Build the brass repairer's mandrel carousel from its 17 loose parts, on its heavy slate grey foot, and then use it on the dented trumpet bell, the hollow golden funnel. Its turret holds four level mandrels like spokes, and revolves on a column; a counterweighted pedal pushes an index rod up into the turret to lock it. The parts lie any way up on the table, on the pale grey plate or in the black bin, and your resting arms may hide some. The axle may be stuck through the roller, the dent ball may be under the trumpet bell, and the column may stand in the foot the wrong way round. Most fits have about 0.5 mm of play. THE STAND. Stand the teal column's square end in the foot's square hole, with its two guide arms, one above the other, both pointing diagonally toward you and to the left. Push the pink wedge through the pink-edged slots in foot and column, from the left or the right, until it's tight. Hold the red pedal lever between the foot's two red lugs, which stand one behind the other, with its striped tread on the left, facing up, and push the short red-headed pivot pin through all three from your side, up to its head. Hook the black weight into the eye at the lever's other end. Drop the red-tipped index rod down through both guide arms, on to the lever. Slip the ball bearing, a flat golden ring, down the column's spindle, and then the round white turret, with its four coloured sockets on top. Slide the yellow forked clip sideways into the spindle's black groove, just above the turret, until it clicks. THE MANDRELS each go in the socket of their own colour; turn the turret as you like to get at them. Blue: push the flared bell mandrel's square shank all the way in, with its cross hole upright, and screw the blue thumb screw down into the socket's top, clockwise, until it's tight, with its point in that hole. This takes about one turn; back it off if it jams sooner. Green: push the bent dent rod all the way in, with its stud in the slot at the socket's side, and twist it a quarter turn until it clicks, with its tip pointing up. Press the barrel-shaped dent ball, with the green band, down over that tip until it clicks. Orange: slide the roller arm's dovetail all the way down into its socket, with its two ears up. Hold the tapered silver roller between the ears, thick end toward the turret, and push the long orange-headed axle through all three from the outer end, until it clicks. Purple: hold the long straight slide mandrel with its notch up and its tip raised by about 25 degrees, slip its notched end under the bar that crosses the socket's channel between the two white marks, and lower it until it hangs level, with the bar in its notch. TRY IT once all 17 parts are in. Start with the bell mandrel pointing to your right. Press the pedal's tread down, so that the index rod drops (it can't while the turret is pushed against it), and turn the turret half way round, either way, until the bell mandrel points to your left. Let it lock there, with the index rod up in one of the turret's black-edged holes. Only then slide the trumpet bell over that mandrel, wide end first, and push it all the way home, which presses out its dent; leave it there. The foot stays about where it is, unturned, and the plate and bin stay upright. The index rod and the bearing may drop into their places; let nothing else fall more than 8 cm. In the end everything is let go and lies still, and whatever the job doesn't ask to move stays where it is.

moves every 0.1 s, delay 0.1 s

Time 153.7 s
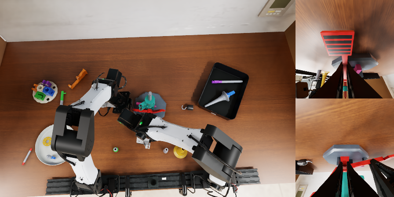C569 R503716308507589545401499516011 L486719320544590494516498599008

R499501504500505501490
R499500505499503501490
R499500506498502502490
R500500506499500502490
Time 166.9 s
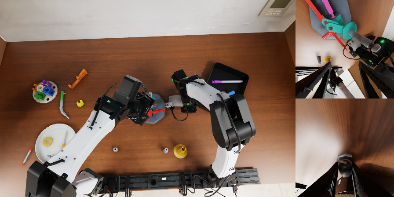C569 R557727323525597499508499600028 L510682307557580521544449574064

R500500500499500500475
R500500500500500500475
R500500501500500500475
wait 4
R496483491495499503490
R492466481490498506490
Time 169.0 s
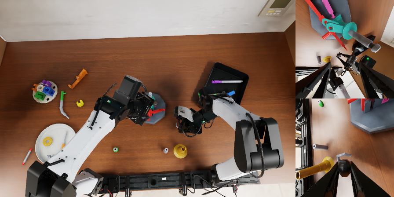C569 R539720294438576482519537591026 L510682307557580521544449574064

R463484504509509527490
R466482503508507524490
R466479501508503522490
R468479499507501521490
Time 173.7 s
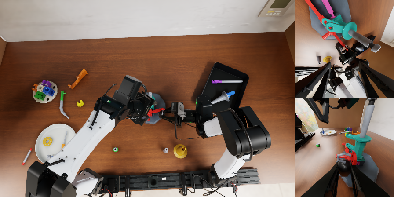C569 R516710310403519516515498599026 L510682307557580521544449574064

R501504498
R500503498
R500502499
hold
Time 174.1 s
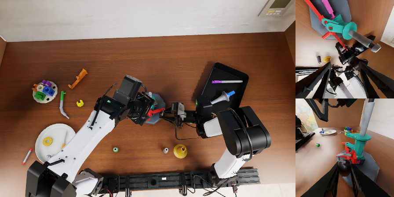C569 R516710310403519516516499599026 L510682307557580521544449574064

hold
R499502499500499499490
R499503499
hold
hold
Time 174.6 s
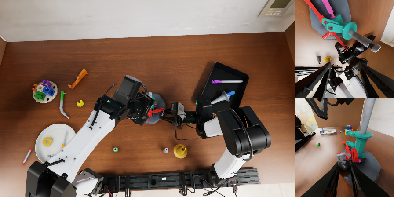C569 R517711310403520516516501599026 L510682307557580521544449574064

hold
R499499501
hold
hold
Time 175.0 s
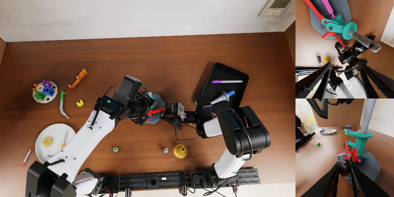C569 R517711310403520516516500599026 L510682307557580521544449574064

hold
R499499501
R499499501
R499499502
R500498502
R500498502
R500498501
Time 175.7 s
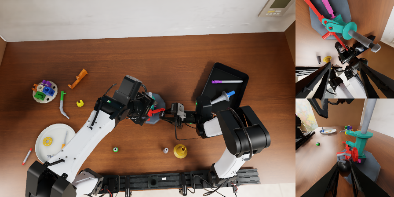C569 R517712310403520516516500599026 L510682307557580521544449574064

R499497502
R499496503
R500497502
R500499499
hold
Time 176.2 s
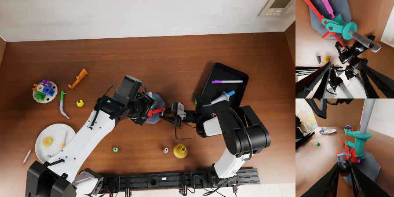C569 R516711310403521516516500599026 L510682307557580521544449574064

hold
hold
hold
hold
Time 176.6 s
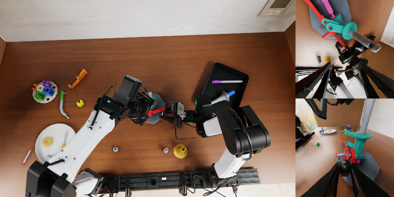C569 R516711311403520516516499599026 L510682307557580521544449574064

R501501498
R501501498
R501501498
R500501498
R500501498
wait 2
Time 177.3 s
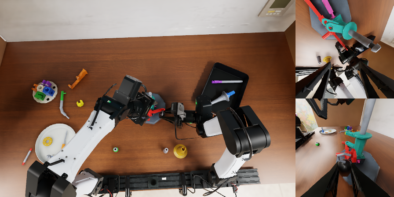C569 R516711310403520516516499599026 L510682307557580521544449574064

hold
R500499501
hold
R500499502
R500500503
R500500504
R500500505
R500500506
R500500507
R500499507
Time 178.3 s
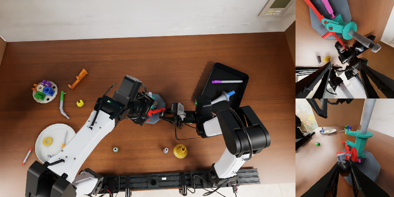C569 R517712310403521516516500599026 L510682307557580521544449574064

R500499507
R500499506
R500499506
R501499505
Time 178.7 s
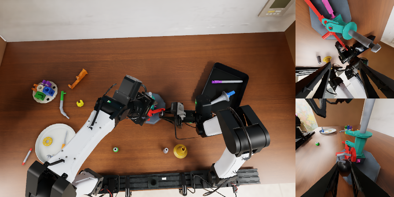C569 R516712311403521515516500599026 L510682307557580521544449574064

R501499503
hold
hold
hold
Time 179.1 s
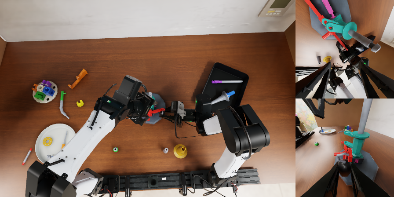C569 R517711312403520516516499599026 L510682307557580521544449574064

R500501501
R500501503
R500502505
R501502505
R501502503
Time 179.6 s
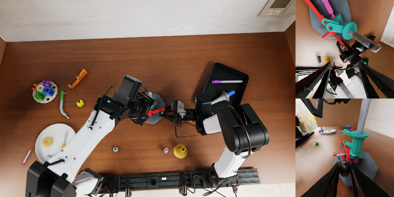C569 R517712313403520515516499599026 L510682307557580521544449574064

hold
hold
hold
R500501499499500497490
R502503499498501494490
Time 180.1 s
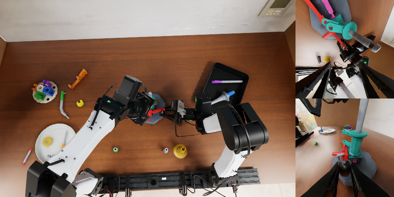C569 R517713313403521515515501599026 L510682307557580521544449574064

R504502500502501495490
R504500503506501497490
R505502503505501498490
R505502502503501498490
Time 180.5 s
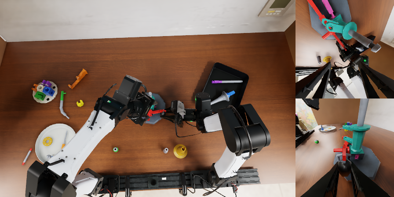C569 R518715312404525514515503599026 L510682307557580521544449574064

R505503501503501499490
R504504501503501499490
R505506501
R504506499
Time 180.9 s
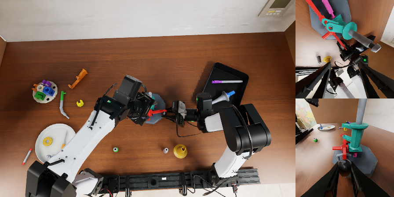C569 R520716313405525515516501599026 L510682307557580521544449574064

R502504499
R501501498
hold
hold
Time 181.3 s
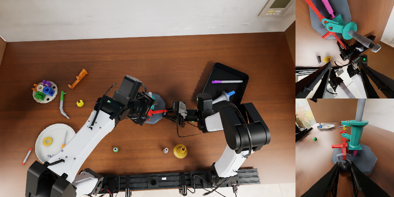C569 R520717313405526516516500599026 L510682307557580521544449574064

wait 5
R500501498
R500501498
R500501498
hold
hold
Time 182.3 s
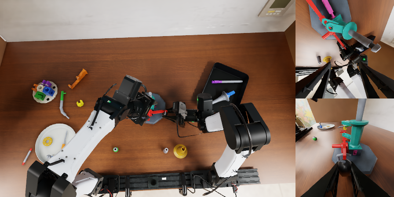C569 R520717313405526516516500599026 L510682307557580521544449574064

R500500500500500500514
R500500500500500500514
R500500500500500500512
hold
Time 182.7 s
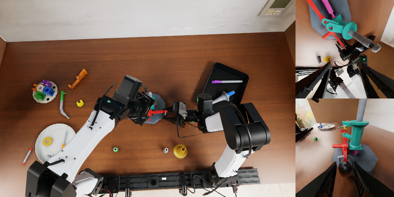C569 R520717312405525515516500599039 L510682307557580521544449574064

hold
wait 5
R507501493498499500500 L483499493503502504470
R514502486496497499500 L465499486506505508470
R519496487499497500500 L446496484511506511485
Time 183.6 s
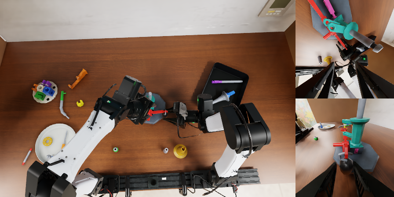C569 R522719310405528514517507598039 L508683306555581520546451574042

R519486494507496502500 L436490491518507513500
R518478503508498503500 L428492496521508516500
R517474509507500503500 L424497498521510520500
R508457517510500501525 L421502498519512524500
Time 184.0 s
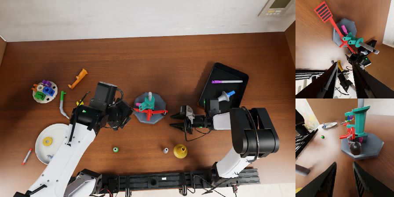C569 R530719305405530511518519597039 L487681302547584529553447567034

R500442523512500499525 L421503498517515527500
R485430524516499499512 L421504497514518530500
R474429522517498498500 L421503496512520531500
R468455512508498499500 L421503493507523532500
